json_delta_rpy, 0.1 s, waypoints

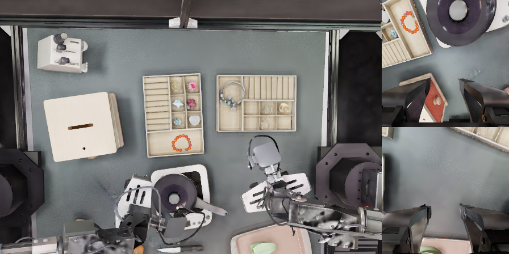R 11 -198 117, 0 -2 -100, 33 -94 2, 40. L 10 117 136, 19 3 -98, -95 27 -18, 42. Camera 211 39 868, -7 -7 -99, -1 -100 7

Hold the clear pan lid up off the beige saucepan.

{"right": {"position": {"x": 0.0, "y": 0.4, "z": 0.2}, "rotation": {"roll": 0.0, "pitch": 0.1, "yaw": 0.6}}, "left": {"position": {"x": -21.9, "y": -51.4, "z": 7.7}, "rotation": {"roll": -0.7, "pitch": 5.4, "yaw": -8.9}}}
